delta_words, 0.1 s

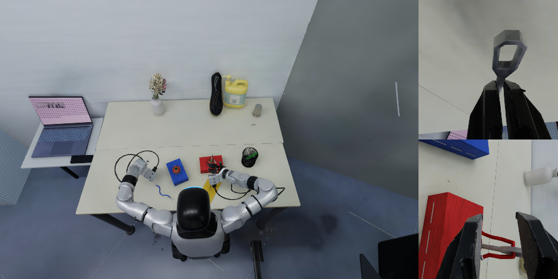R -14 1074 507, -74 41 53, -12 -86 49, 24. L -402 1129 509, -30 92 24, -47 8 -88, 5. Camera 1213, -1 84 54, 100 1 0

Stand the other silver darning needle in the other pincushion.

R left 37 up 4 away 8 tipaway 1 ccw 5 tipleft 1 open 1 L right 24 up 24 away 5 tipaway 1 ccw 3 tipright 8 close 5
